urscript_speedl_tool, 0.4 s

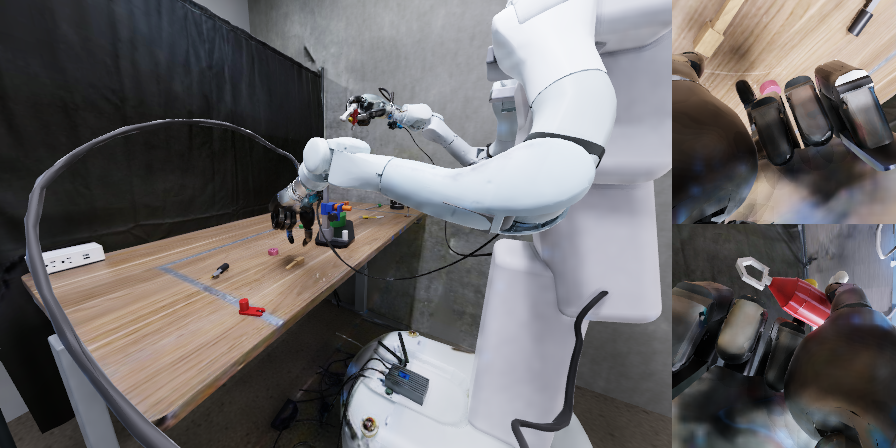R 62 -147 896, -61 49 -62, 78 47 -40, 27, tips -22 -143 244, -22 -182 245, -5 -143 145, 21 -137 143, 37 -147 131. L -109 228 657, 0 100 1, -87 0 50, 34, tips -44 145 231, -43 189 229, -20 155 132, 0 156 130, 15 166 116. Camera 294, 0 26 97, 100 0 0

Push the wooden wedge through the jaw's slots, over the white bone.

speedl(in_tool([0.000, 0.000, 0.000, 0.00, 0.00, 0.00]), a=5) # right
rq_move(255) # right
set_thumb([0.000, 0.000, 0.000]) # right
set_index([0.000, 0.000, 0.000]) # right
set_middle([0.000, 0.000, 0.000]) # right
set_ring([0.000, 0.000, 0.000]) # right
set_little([0.000, 0.000, 0.000]) # right
speedl(in_tool([0.000, 0.000, 0.059, 0.00, 0.00, 0.00]), a=5) # left
rq_move(157) # left
set_thumb([0.000, 0.000, 0.000]) # left
set_index([0.000, 0.000, 0.000]) # left
set_middle([0.000, 0.000, 0.000]) # left
set_ring([0.000, 0.000, 0.000]) # left
set_little([0.000, 0.000, 0.000]) # left
